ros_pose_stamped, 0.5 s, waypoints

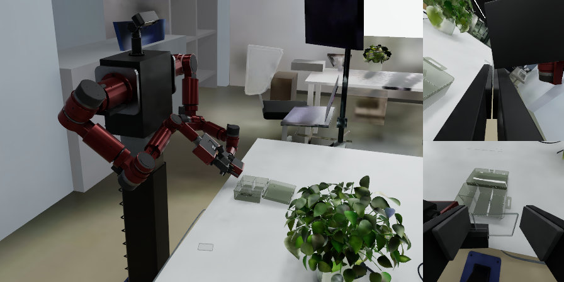R 419 -69 143, 74 14 -66, 19 -98 0, 58. L 406 -48 106, 19 -98 0, -84 -16 52, 1. Camera 946 -1676 866, -32 88 -34, 94 34 0
right_pose: {position: {x: 0.4189, y: -0.0685, z: 0.1429}, orientation: {x: -0.907, y: -0.088, z: -0.411, w: 0.038}}
right_gripper: {position: 0.0581}
left_pose: {position: {x: 0.4055, y: -0.0482, z: 0.1056}, orientation: {x: 0.646, y: -0.286, z: 0.403, w: 0.582}}
left_gripper: {position: 0.0010}

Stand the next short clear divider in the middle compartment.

right_pose: {position: {x: 0.4188, y: -0.0686, z: 0.1428}, orientation: {x: -0.907, y: -0.088, z: -0.411, w: 0.038}}
right_gripper: {position: 0.0579}
left_pose: {position: {x: 0.4145, y: -0.0463, z: 0.0947}, orientation: {x: 0.550, y: -0.445, z: 0.538, w: 0.458}}
left_gripper: {position: 0.0000}
